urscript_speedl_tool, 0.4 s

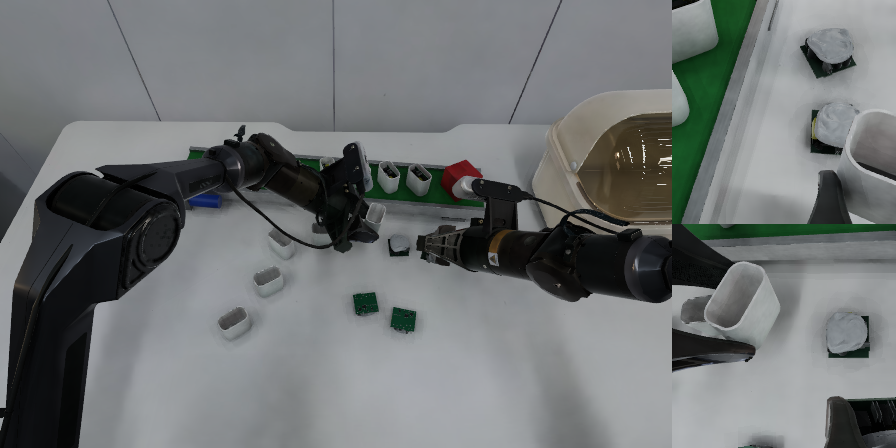R 159 553 356, -37 74 56, 92 37 13, 38. L 53 590 420, 72 70 3, 12 -8 -99, 47. Camera 677, 0 82 58, 100 0 0

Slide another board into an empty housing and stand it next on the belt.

speedl(in_tool([0.045, -0.063, -0.003, 0.45, 0.26, -0.44]), a=5) # right
rq_move(254) # right
speedl(in_tool([0.011, -0.015, -0.004, -0.19, 0.25, 0.25]), a=5) # left
rq_move(250) # left
